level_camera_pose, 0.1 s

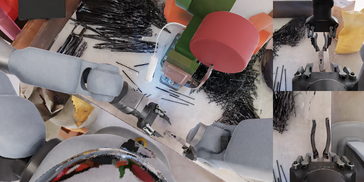R 182 851 -5, 0 100 0, -53 0 -85, 43. L 98 813 45, 61 69 -38, -53 0 -85, 48. Camera 920, 0 98 21, 100 0 0
R546713249500600500447500415043 L524703261561569462447500415048

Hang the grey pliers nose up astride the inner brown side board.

R546713249500600500447500415000 L529709259561569462447500415044
